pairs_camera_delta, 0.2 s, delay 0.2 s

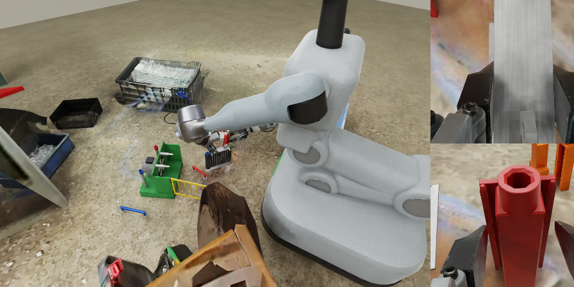R 83 -27 1445, -89 43 15, -22 -69 69, 44. L 16 53 1330, 52 43 74, 38 66 -65, 29. Camera 1090, 0 -70 -71

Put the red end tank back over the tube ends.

R: position x=-3 y=+1 z=+0 rotation rx=+0.0 ry=+0.0 rz=-0.1 grip=-44 | L: position x=+10 y=-2 z=+1 rotation rx=+0.2 ry=+0.9 rz=-0.1 grip=-29
